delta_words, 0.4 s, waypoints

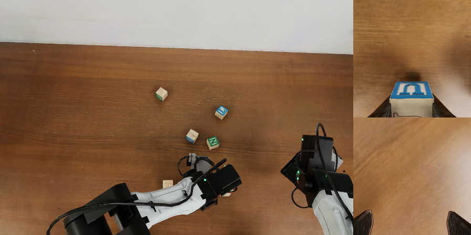R 354 786 198, 32 90 29, 68 -1 -73, 67. L 67 880 180, 2 96 27, 100 -1 -2, 30. Camera 906, 1 90 43, 100 -1 0

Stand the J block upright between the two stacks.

R right 0 tipaway 0 open 1 L left 4 down 9 near 1 tipnear 2 tipleft 1 open 38
